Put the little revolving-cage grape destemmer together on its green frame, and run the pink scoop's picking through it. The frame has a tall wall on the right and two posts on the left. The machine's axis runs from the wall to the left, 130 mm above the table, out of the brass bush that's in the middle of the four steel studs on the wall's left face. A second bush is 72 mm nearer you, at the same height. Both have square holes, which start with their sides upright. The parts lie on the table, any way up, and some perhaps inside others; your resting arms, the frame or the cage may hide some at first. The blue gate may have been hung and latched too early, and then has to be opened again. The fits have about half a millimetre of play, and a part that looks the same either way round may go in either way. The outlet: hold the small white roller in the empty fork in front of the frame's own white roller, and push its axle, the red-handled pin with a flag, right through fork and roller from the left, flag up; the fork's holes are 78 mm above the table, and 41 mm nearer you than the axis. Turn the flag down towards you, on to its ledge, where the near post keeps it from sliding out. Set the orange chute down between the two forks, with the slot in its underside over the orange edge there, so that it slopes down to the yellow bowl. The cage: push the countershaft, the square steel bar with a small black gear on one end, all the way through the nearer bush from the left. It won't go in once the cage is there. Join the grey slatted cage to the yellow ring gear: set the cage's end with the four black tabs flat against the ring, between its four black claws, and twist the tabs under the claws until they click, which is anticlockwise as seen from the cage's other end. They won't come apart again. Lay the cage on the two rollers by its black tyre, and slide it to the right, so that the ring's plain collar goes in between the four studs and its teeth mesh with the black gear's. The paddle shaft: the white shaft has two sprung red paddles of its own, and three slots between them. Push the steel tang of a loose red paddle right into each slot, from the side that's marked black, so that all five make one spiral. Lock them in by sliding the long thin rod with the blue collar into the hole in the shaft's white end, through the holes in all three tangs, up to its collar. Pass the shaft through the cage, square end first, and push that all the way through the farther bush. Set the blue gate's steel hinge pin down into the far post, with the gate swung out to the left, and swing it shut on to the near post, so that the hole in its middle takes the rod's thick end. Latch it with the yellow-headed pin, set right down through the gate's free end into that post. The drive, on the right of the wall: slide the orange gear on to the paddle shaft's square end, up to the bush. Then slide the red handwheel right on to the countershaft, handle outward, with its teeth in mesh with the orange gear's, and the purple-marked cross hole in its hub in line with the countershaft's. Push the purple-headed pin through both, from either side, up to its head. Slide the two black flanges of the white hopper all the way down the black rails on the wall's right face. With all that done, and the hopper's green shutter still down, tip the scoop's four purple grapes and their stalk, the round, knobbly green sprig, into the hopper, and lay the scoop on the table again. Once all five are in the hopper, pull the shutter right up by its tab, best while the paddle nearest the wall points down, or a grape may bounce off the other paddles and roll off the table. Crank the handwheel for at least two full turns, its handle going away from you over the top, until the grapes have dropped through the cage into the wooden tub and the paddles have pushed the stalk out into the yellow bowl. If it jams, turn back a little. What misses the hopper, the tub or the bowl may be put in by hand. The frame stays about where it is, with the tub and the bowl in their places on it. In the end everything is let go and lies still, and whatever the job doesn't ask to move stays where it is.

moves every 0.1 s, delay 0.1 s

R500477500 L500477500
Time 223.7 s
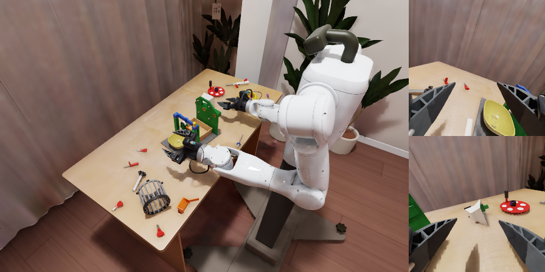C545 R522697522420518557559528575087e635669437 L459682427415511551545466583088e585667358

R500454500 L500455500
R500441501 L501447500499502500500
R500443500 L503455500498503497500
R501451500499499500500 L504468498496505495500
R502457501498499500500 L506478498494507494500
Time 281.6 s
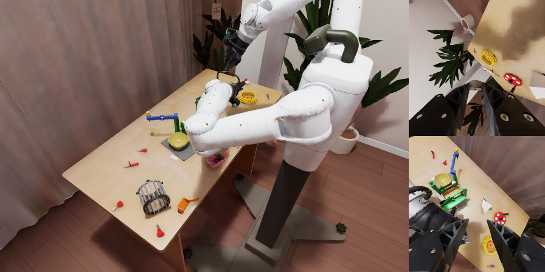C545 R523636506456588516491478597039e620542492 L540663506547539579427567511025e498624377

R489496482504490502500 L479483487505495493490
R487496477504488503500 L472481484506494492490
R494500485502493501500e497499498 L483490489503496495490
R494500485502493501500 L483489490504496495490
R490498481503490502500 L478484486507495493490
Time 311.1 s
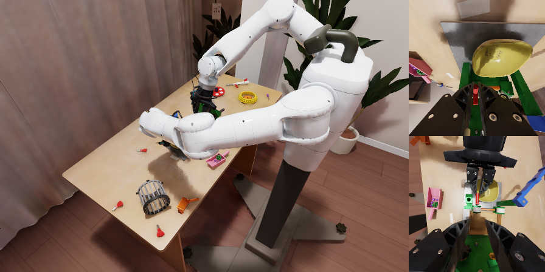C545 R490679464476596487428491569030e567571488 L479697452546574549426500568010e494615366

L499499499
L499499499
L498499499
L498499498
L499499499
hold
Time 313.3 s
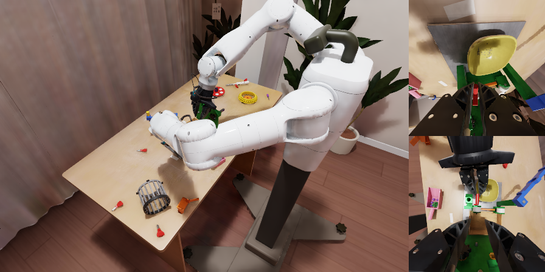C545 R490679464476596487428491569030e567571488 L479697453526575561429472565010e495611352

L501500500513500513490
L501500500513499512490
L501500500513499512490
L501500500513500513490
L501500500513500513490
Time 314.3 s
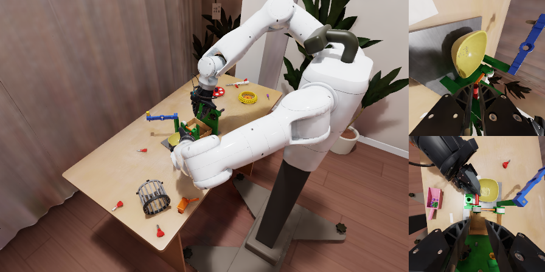C545 R490679464476596487428491569030e567571488 L479696453494538592459415533010e498613345

L500500500511501514490
L500500500512501514490e492501541
L500500500513501514490e496510537
L500501500513501514490
L500501500508500508490
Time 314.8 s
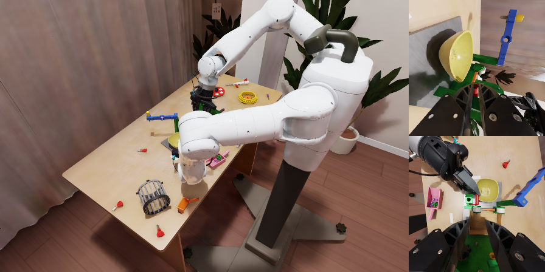C545 R490679464476596487428491569030e567571488 L479696453488514598484402512010e494611361

hold
hold
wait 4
L500500501500500500514
L500500500499500500505
hold
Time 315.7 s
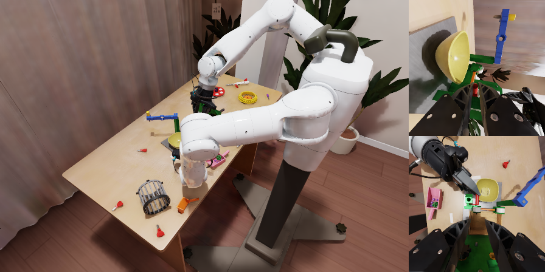C545 R490679464476596487428491569030e567571488 L478696453487512598486401510018e494614363

hold
hold
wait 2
L497499492
L494499484
L491497475e498491500
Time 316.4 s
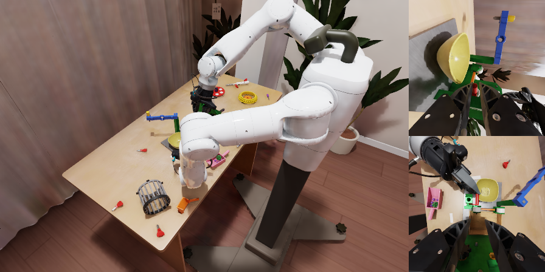C545 R490679464476596487428491569030e567571488 L478696451487512598485402510015e494612362

L490495470e498488500
L493479479
L497463490
L498451499e499454496
L499448501e501451501
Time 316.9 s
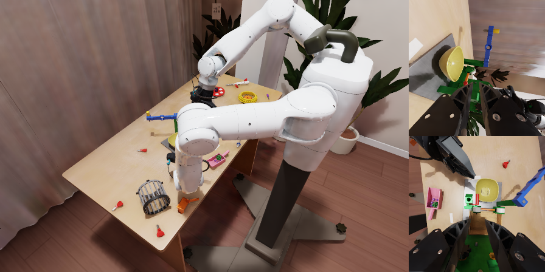C545 R490679464476596487428491569030e567571488 L475685441487513598485402511015e493602359

L500468501
L500489501
hold
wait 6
L501499492
L502498486
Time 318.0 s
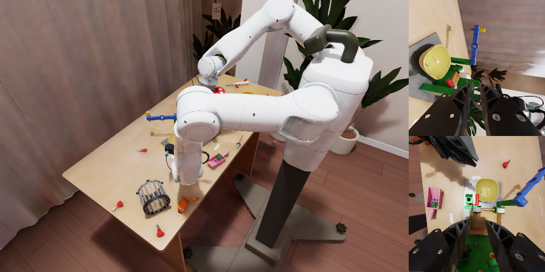C545 R490679464476596487428491569030e567571488 L475675441487512598486402510015e494591360

L501498484e500494508
L501498488e499495515
L502500491
L501499492
L500498493
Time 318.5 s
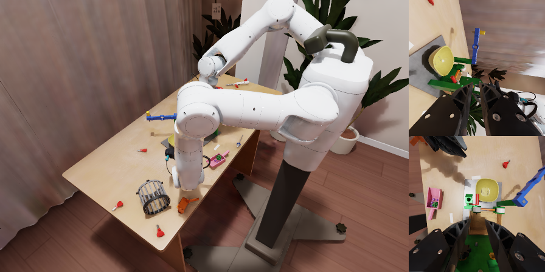C545 R490679464476596487428491569030e567571488 L476674435487513598485402511015e494589362

L500498492e500498507
L500498492e500498509
L501500495
L500499497
hold
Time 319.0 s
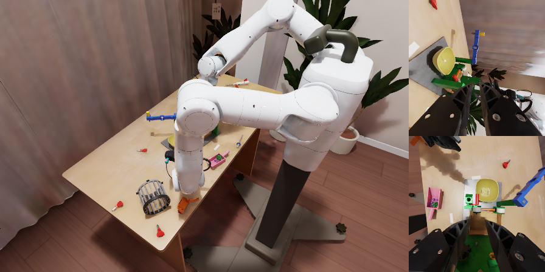C545 R490679464476596487428491569030e567571488 L476674431487513598485402511015e494587363

hold
hold
L499485510
L497472520
L496464526
L497464525
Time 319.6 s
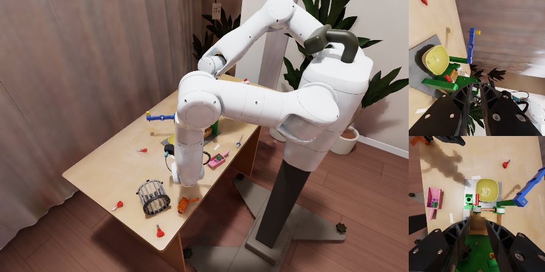C545 R490679464476596487428491569030e567571488 L475665437487513598485402511015e495581364

L499478515
L500492505
hold
hold
R508491508501500502500 L500500497502498495540
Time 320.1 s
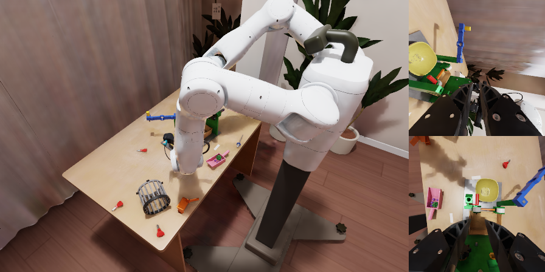C545 R490679464476596487428491569030e568570488 L475660441487512598486402510015e497576365

R517481516503501503500 L500499494503496490540
R520476520504501504500 L501500493503495488540
R521477519504501504500 L501500493503495489527
R521478520503501504500 L500500493503495489515
R520479519503501504500e532486516 L500499493503495489505
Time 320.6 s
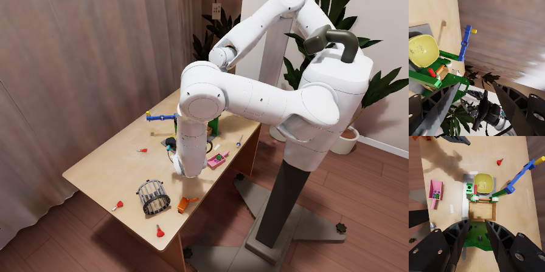C545 R500669473470595493430483569030e580561494 L475660438481510598466406503074e497576361

R520482523503501505500e534490518 L501499493503495488500
R521484524503501505500 L501500492503494487500
R519486523503501504500 L500500492503495489500e502502482
R517491525502500504500 L501499493503495489500e502503481
R518494529502500505500 L500497494504494489500
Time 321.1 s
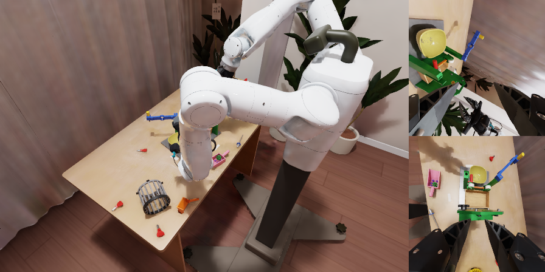C545 R510662485462592498432473568030e596556501 L475660434474510596447416494074e497577356

R519496529502500504500e533504516 L501498494504495489500
R517498529501500504500e532508516 L501499493503496489500
R517501531500500504500 L500500493503495489500
R517502531501500505500 L500499493503495489500
R517502531501500505500 L501500493503495488500
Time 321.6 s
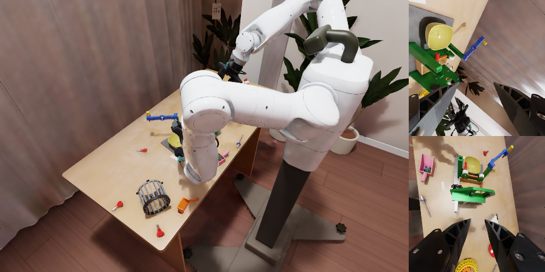C545 R517661499455589500434467567030e610558507 L476659432469510594433427485074e498577352

R518502532501499504500 L501499493503495489500e503499489
R518502532501499504500 L501500493503495489500e504499488
R517501532501500504500e531513508 L500499492503495489500
R517501533501500504500e531515507 L501499493503495489500
R516501532501500505500 L501499493503495488500
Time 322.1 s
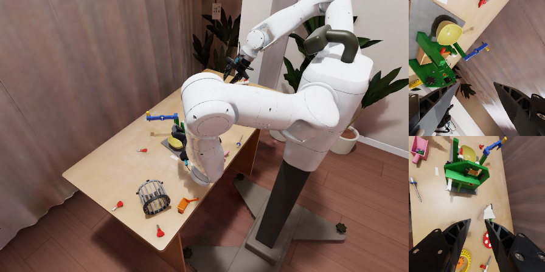C545 R526662515448586501435460564030e625562511 L476659428463512592421444475074e499576348

R517502533502500505500 L501500493503495488500e505498486
R517501533501500505500 L501500493503495489500e506499482
R517501533501500504500 L500498493504494489500
R517501533501500504500 L500498493503495489500
R518501533501500505500e523516501 L501499493503495489500e507497484
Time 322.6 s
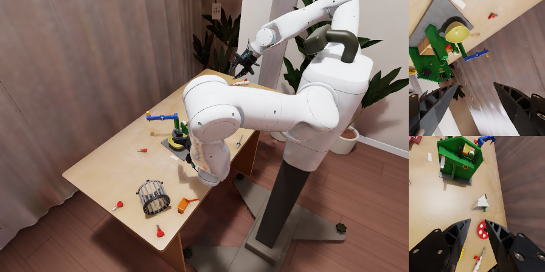C545 R534662532441581502437453562030e637568512 L476659424457516589414464464074e501574343

R518502534502500505500e521517501 L501499493503495489500e509500479
R510501520 L500498491504494486500
R503500507 L501498491504493484500
L502500490504493484500e508494488
L503500490505493484500e511498480
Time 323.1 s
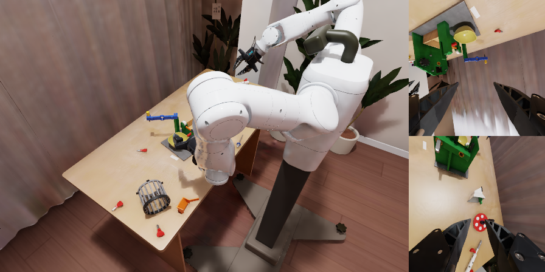C545 R539663542437578504440448561030e644573512 L477660420452522585412489453074e504571340

L500499489507492485500
L501499490507493485500
L501502489506493485500
L502501490507493485500e517506470
L501502489508492485500e520511463
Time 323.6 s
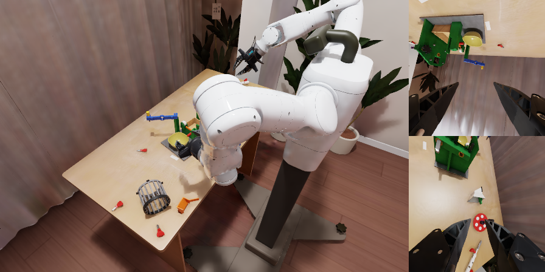C545 R539663542437578504440448561030e644573512 L478661415449528581420520443074e509570333

L499500489509491485500
L500502489509492486500
L501503489509493487500
L501506488509492486500e514512479
L501506488510492486500e514512480
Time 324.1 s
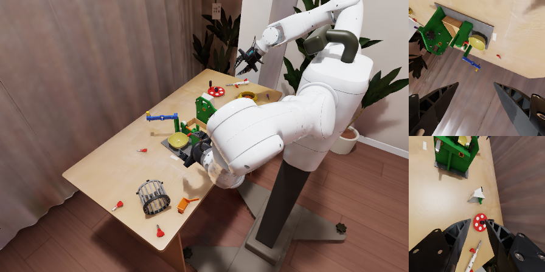C545 R539663542437578504440448561030e644573512 L479663409445530578438549438074e516574321

L501504488511492487500
L500506487511492488500
L500508487511492488500
L500510487511492488500
L500510487511491488500
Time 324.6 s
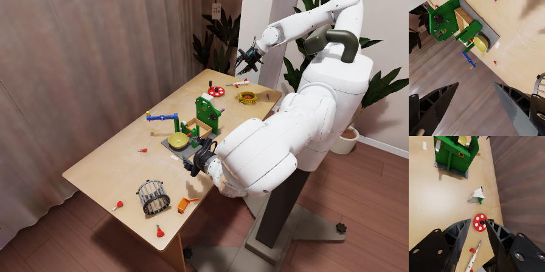C545 R539663542437578504440448561030e644573512 L480666403441527576462574444074e520580314

L500510486512491488500
L501510486512491488500
L500512486512491489500
L501511487512491489500
L501512486512491488500
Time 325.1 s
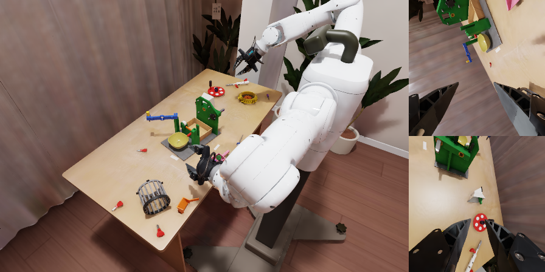C545 R539663542437578504440448561030e644573512 L480671395434524571491592461074e522587311

L501511486512492489500
L500512486511491489500
L501512486511491488500
L502511487512492488500
L501511486512491489500
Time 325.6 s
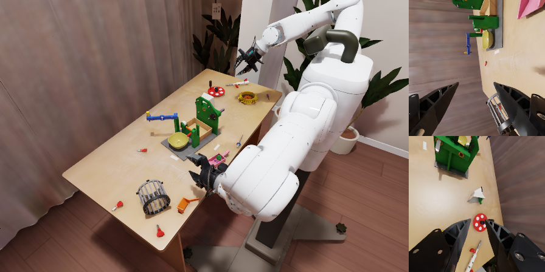C545 R539663542437578504440448561030e644573512 L481675389428523566514597481074e522591310

L501511486512491489500
L502512487512491488500
L501512486512491488500
L502512486512492489500e496506502
L502512486511492489500e496505502
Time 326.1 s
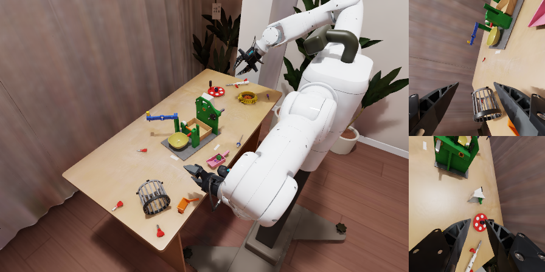C545 R539663542437578504440448561030e644573512 L481681382423524559537592511074e523595309

L503514486511492488500
L502512487512491488500
L502512486512491489500
L503511486512491489500
L502512485511491488500
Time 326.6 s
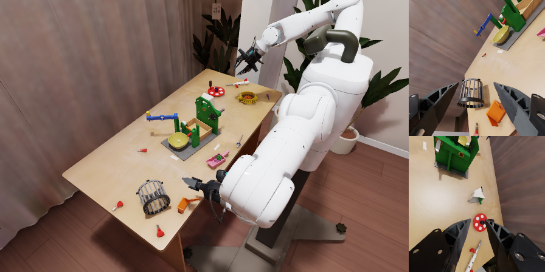C545 R539663542437578504440448561030e644573512 L482686376420528552550579535074e522597309

L502512486511492488500
L502512486511492489500
L502512486511491489500
L503512486512491488500
L503511486512492488500
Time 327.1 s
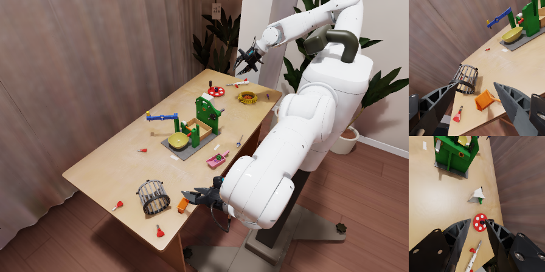C545 R539663542437578504440448561030e644573512 L483692368418535545557553563074e522597309

L502511486511492489500
L502511486511492489500
L502511486512492488500
L502511485511491489500
L501510486510492490500
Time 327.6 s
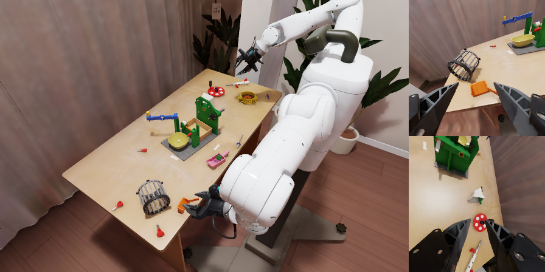C545 R539663542437578504440448561030e644573512 L484697362419542542555527579074e522596310

L502509489509494491500e495498504
L501506490507495494500e495498504
L502505494503498496500
L501505495502498496500
L499504495504497496500
